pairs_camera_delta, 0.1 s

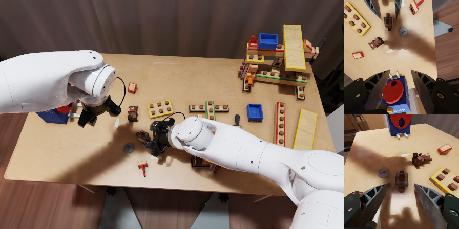R -89 83 856, -65 8 76, 41 -81 43, 59. L -240 2 737, -22 37 90, -41 81 -43, 48. Camera 829, 0 -47 -88

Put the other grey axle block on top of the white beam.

R: position x=-7 y=+2 z=+8 rotation rx=+0.1 ry=+0.0 rz=-0.1 grip=+1 | L: position x=+0 y=+0 z=+0 rotation rx=+0.0 ry=-0.1 rz=+0.1 grip=+1
